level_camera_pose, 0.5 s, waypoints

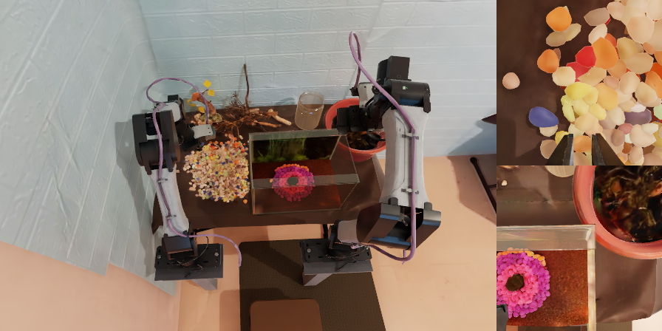R 286 608 479, -2 90 44, 100 0 5, 90. L -213 897 608, 28 96 7, 29 -1 -96, 10. Camera 917, -2 86 50, 100 2 0
R571652370498590544600500505090 L447724402528596507529499404010

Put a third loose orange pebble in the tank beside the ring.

L445717401528596507529499404000
